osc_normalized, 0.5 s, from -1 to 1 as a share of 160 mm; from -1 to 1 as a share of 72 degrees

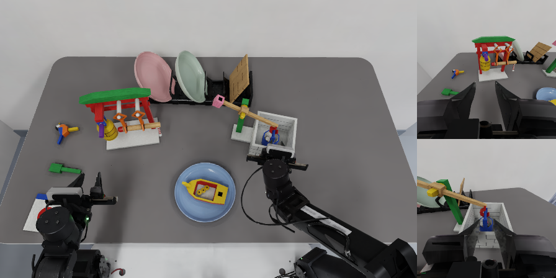R 352 -225 139, 92 -17 -34, -19 -98 -1, 28. L 229 302 189, 94 2 -33, 2 -100 0, 39. Camera -3 -9 880, 45 -1 -89, 0 -100 1

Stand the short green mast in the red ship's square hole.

[-0.176, -0.103, 0.070, 0.001, 0.011, 0.040, 0.07, 0.060, 0.122, -0.053, -0.060, 0.099, 0.067, -0.31]
